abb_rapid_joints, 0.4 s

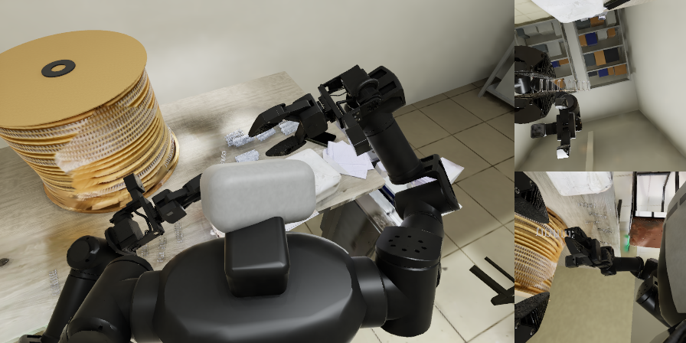R joints -60 -37 27 -108 -21 -46 84, 323 -12 381, -16 88 -44, -24 39 89, 92. L joints 23 38 20 -136 138 45 4, 329 85 278, 46 -86 21, -28 8 96, 17. Camera -144 1 849, 65 -2 -76, -6 -100 -2
T_ROB_R: MoveAbsJ [-60.3,-36.7,27.3,-107.6,-21.4,-45.6,84.0], vmax, fine, tool0;
T_ROB_R: g_MoveTo 92.4;
T_ROB_L: MoveAbsJ [22.9,37.8,19.8,-136.4,137.7,44.8,3.7], vmax, fine, tool0;
T_ROB_L: g_MoveTo 16.7;

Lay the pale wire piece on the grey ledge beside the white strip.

T_ROB_L: MoveAbsJ [6.5,41.2,3.3,-131.3,146.9,45.2,-1.5], vmax, fine, tool0;
T_ROB_L: g_MoveTo 0.7;
